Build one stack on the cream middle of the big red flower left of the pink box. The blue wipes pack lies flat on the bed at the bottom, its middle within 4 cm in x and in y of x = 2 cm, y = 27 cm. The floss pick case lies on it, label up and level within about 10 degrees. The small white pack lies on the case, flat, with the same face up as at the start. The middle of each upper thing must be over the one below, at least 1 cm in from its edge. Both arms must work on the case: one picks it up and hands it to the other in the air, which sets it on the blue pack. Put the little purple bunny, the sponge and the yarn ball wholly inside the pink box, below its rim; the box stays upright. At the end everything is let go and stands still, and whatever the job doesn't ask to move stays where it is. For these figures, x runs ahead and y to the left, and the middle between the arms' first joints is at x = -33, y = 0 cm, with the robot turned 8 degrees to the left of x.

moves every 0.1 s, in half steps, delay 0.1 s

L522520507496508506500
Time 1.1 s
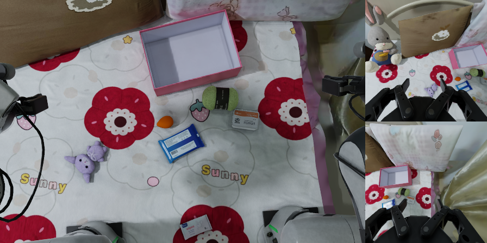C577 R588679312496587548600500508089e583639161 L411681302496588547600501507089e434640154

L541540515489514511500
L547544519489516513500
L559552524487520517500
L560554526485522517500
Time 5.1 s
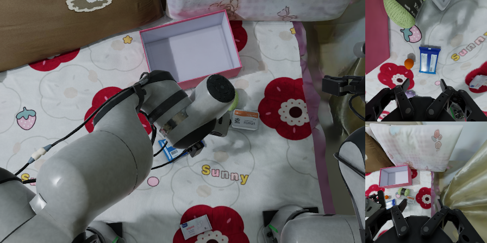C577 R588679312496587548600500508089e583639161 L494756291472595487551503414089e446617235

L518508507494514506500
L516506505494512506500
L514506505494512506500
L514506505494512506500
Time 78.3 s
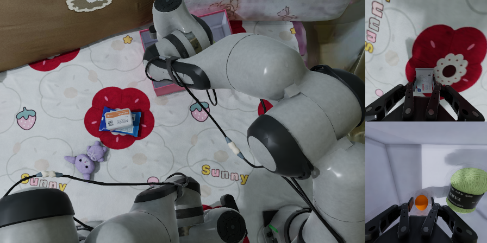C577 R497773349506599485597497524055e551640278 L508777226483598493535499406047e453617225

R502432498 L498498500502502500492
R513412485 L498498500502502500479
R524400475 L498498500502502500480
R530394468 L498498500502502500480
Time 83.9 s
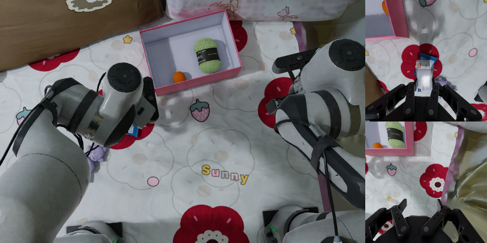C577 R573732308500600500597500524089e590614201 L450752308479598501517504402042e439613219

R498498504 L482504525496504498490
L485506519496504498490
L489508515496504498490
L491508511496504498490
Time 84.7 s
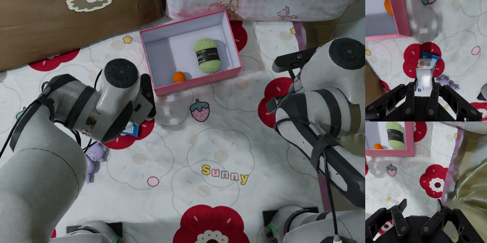C577 R573732309500600500597500524089e589614202 L448752311479598501516504401041e438613221

L496506506
L498504504
hold
hold
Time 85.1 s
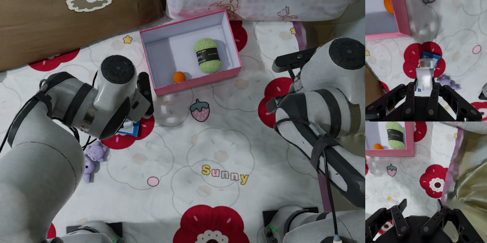C577 R573732309500600500597500524089e589614202 L447753312480598499515503401042e437613223

hold
L500496498
L500496498
L500496498
L500496498
L500496498
L500496498
L500512500
L500528502
L502544502
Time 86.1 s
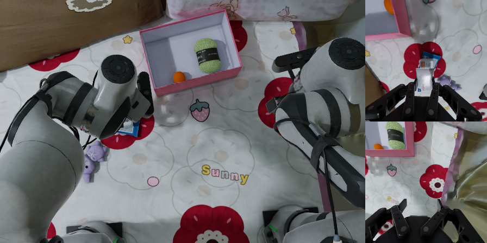C577 R573732309500600500597500524089e589614202 L447753312479598500514503401041e437614224

L502560498
L502566494498494498490
L504566494496492498490
L504554494496492498490
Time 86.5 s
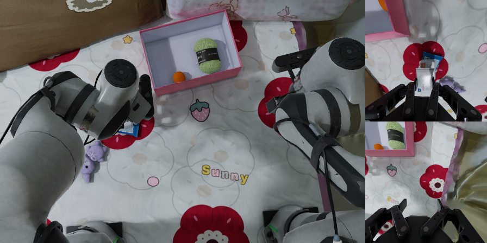C577 R573732309500600500597500524089e589614202 L447758313479598501512504401041e436614228

L504544496498494498490
L504532500500494500490
L504524502500494500490
L502518502500492500490
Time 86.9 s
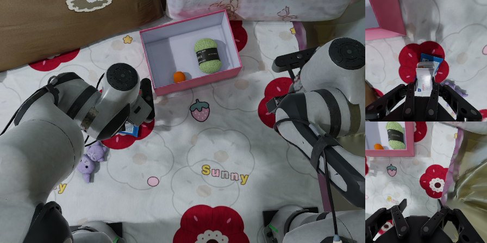C577 R573732309500600500597500524089e589614202 L447764312479598500512502401041e435615234

L504516502500492498490
L502514502500494498490
L502512502500494498490
L502512502500494500490
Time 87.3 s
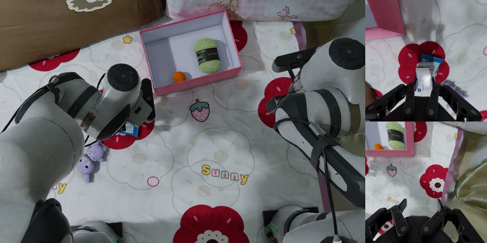C577 R572732309500600500597500524089e589614202 L447764312479598500513503401041e435615235

L502512500500494500490
L502512500500494500521
L502510500500494498521
L502508502500496498522
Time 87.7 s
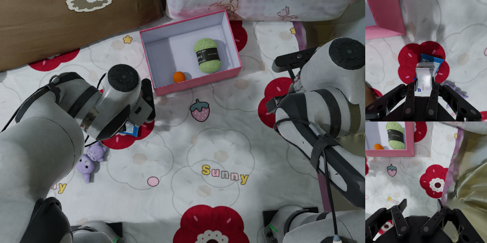C577 R572732309500600500597500524089e589614202 L447765312479598500514503401044e435616235

L502504502500498500516
hold
hold
L498462496
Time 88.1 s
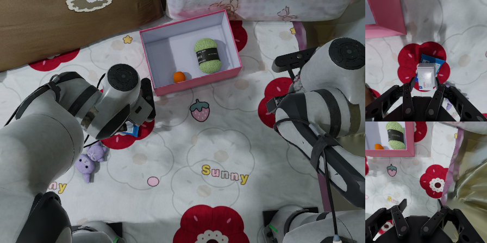C577 R572732309500600500597500524089e589614202 L447766312479598499516503401062e435616236

L497428492
L482416471498492500500
L465410446498484500500
L455432427498472498527
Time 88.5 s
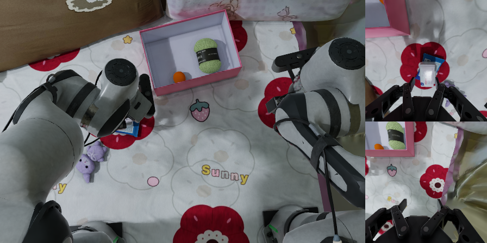C577 R572732309500600500597500524089e589614202 L447761313480598498519502402062e435615232

L452458413498462498527
L446484400498458496527
L447500394498456496515
L458504411498464496500
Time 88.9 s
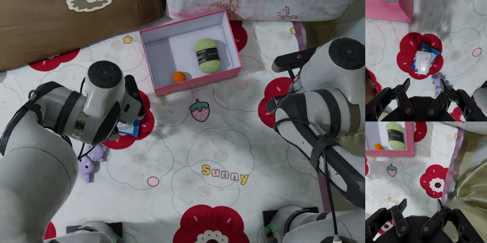C577 R572732309500600500597500524089e589614202 L440756304480598494536501407088e437613220

L461506417498464498500
L467504426500466498500
L469504430500468498500
L474500438500474496500
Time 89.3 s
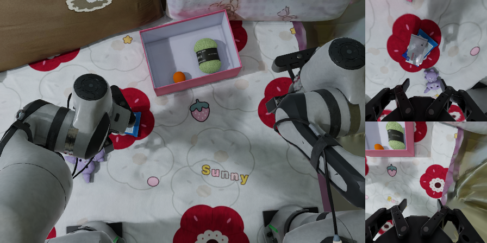C577 R572732309500600500597500524089e589614202 L434758294482598489552500414089e438613215

L477498446502476496500
L483496453502480496500
L487496459502482498500
L490496463502484498500
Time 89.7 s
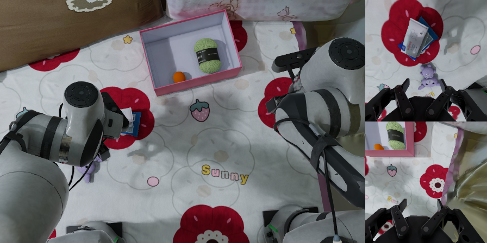C577 R572732309500600500597500524089e589614202 L430760288483597486560499420089e438613212

L492494465502486496500
L492494467502488496500
L490494467502488496500
L492494467504488496500
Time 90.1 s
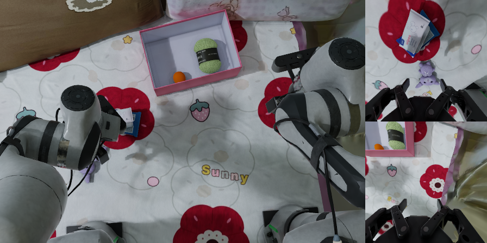C577 R572732309500600500597500524089e589614202 L428761286483597485564499423089e438613211

L496492472504490496500
L499492478504492496500
L501490482504494496500
L503490484504496496500
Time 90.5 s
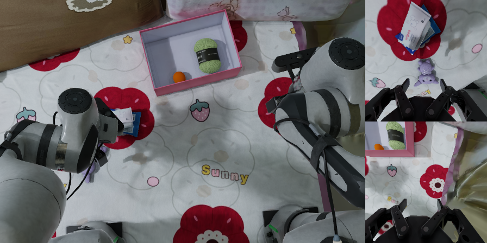C577 R572732309500600500597500524089e589614202 L427761284483597484566499425089e438613210

L503492484504496496500
L503492484504496496500
L501490488
L501490492
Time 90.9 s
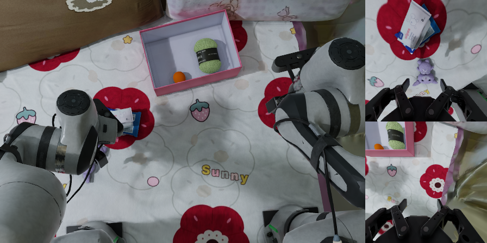C577 R572732309500600500597500524089e589614202 L427761282484597484568499427089e439613208

L502492498
L504496500
L504500502
L504502502
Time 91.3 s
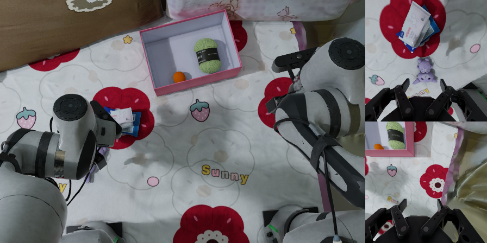C577 R572732309500600500597500524089e589614202 L427760282485598486568500427089e440614204

L504504502
L502504502
L502504502
L502504502
L502504502
L504504502
L504504502
L504528504494492500500
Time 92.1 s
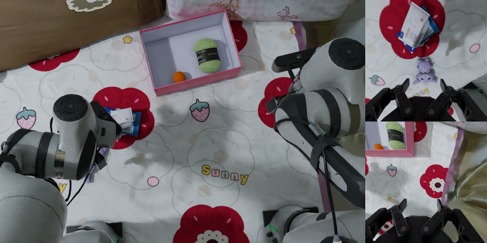C577 R572732309500600500597500524089e589614202 L427760282485598486568500426089e440614205

L503550510490486501500
L501576512492486501500
L499594512494490502500
L497588510496494502500
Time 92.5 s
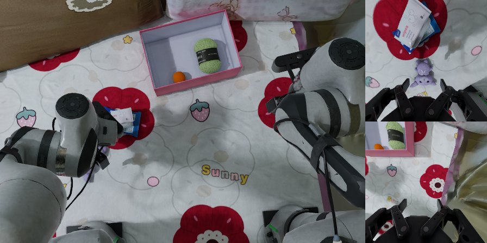C577 R572732309500600500597500524089e589614202 L428765282486598483571498429089e438613213

L499574508496496502500
L499550510
L497532512
L495518512502498506500
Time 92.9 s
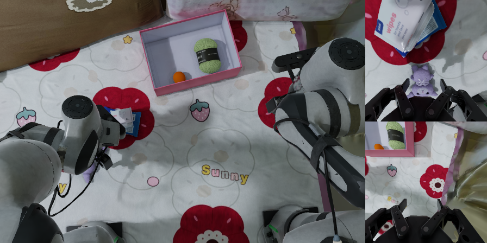C577 R572732309500600500597500524089e589614202 L428776281488597480572494431089e432614230

L493510510504498506500
L493506510504500506500
L493504508504500506500
L493502508504500506485
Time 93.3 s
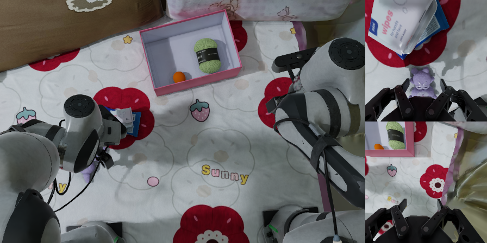C577 R572732309500600500597500524089e589614202 L428778282488597479572494431089e431615234

L495502508504500504484
L495502508504500504469
L495502508504500504482
L496502506504500504468
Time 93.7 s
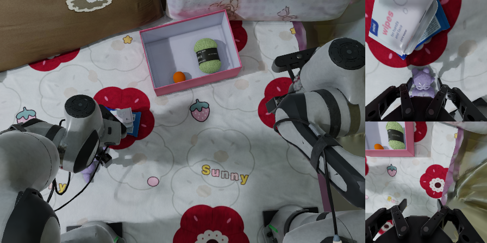C577 R572732309500600500597500524089e589614202 L428778282487597480572495431069e431615234

L498502504502500502477
L500500502502500502460
L500500502500500500463
L500500502500500500465
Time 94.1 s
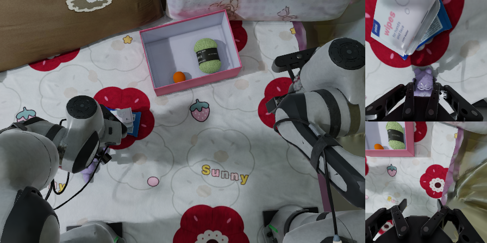C577 R572732309500600500597500524089e589614202 L428779283486597481572497431044e430615235

L500500502500500500465
L502492500500500500465
L502486500
L502452500
L500416500
L502374502
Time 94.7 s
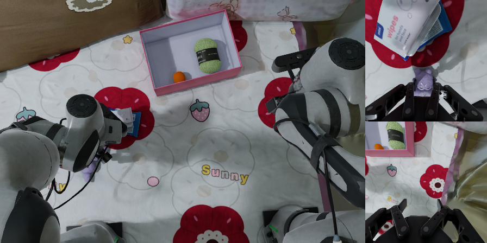C577 R572732309500600500597500524089e589614202 L428778283487597480573496432044e431615232

L503342508
L526338530508498503490
L547346547512492501490
L562388558512488497490
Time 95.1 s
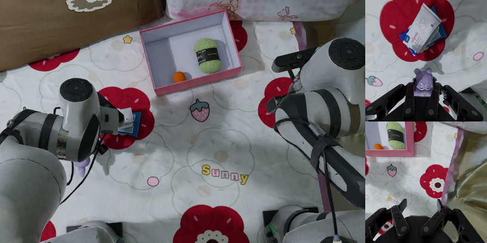C577 R572732309500600500597500524089e589614202 L428760288484597480574499433044e438613216

L570426563511484493490
L572458565509480491490
L560480540503484490490
L565488540501484490490
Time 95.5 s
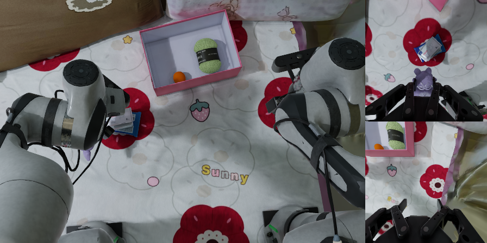C577 R572732309500600500597500524089e589614202 L435747299484598488578506438044e441614209

L575492547501480490490
L583490556503478488490
L586488564505478488490
L584488570505480488490
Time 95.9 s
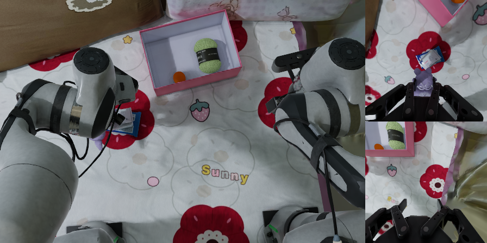C577 R572732309500600500597500524089e589614202 L442746307485598491584507446044e440613215

L583488574505480488490
L563492554503486490490
L558492556503486492490
L558492562505484492490
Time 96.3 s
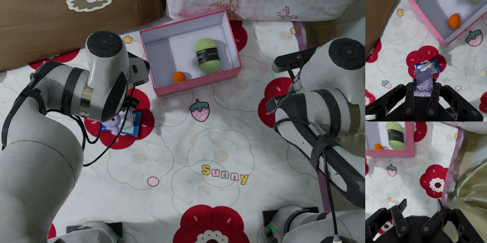C577 R572732309500600500597500524089e589614202 L452744316489599493588506454044e438614223

L563488572506482494490
L548490555504488496490
L550492557504488496490
L554492562504486496490
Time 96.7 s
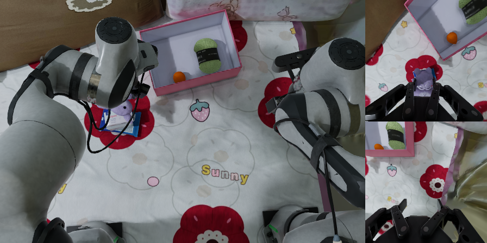C577 R572732309500600500597500524089e589614202 L459743325492600496592506462045e437615230

L561488572506484494490
L550490555504488494490
L554492558504488494490
L558492562504486496490
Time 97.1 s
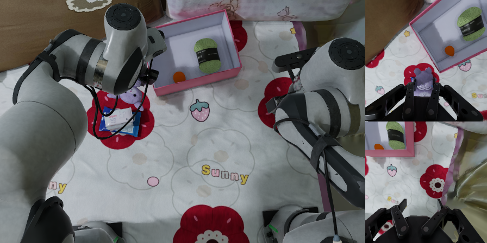C577 R572732309500600500597500524089e589614202 L465742334494600499595506470045e435616237

L568488571504484496490
L559490554502490496490
L558492556502490496490
L558492558502486496490
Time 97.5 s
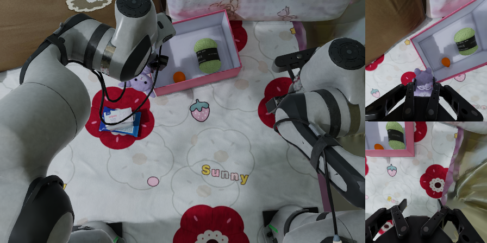C577 R572732309500600500597500524089e589614202 L472741344496600503597505477045e434619245

L564488566502484496490
L551490549500488498490
L553490552500488498490
L551490553500488498490
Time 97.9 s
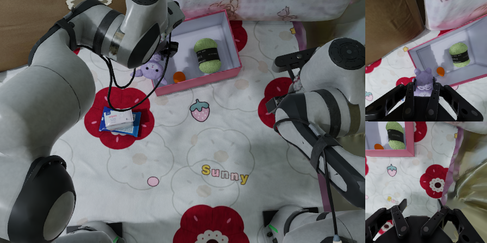C577 R572732309500600500597500524089e589614202 L480740353498600506599503485045e434622252

L552488556502488498490
L549488549500490498490
L543490541500490500490
L536492534500492500490
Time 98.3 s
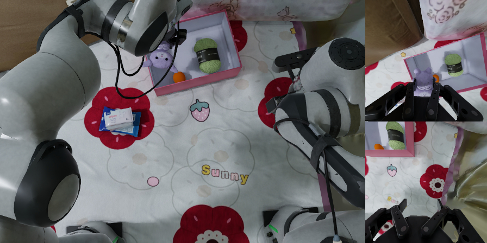C577 R572732309500600500597500524089e589614202 L486739361500600508600501492045e435626258

L530492528498494500490
L527492520498496502490
L523492516
L523492514498498502490
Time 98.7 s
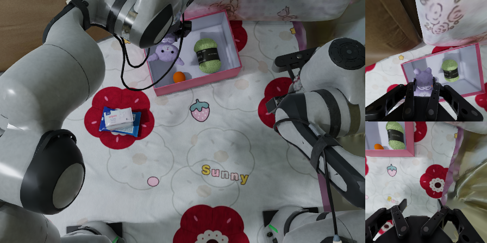C577 R572732309500600500597500524089e589614202 L489739366501600509600500497045e435628262

L523492512
L521492509498498502490
L520492507
L516492503
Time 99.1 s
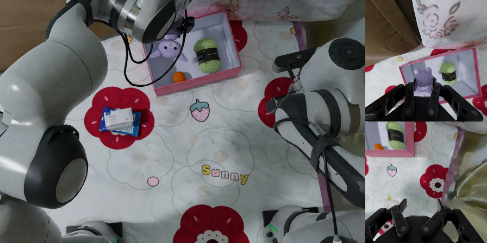C577 R572732309500600500597500524089e589614202 L491738369501599510600499499045e436630264

L514494499
L510494497
L508494495
L509494493
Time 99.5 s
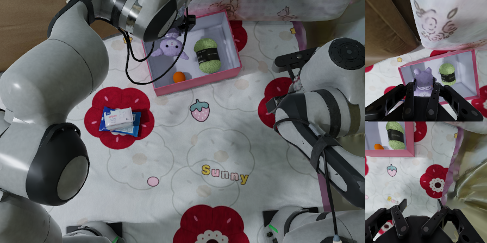C577 R572732309500600500597500524089e589614202 L492738370502599510600499499045e436631265

L509494493
L510494495
L508494497
L504498498
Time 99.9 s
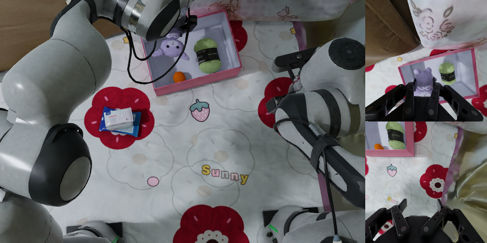C577 R572732309500600500597500524089e589614202 L493738369500600509600500498045e437631265

hold
hold
hold
hold
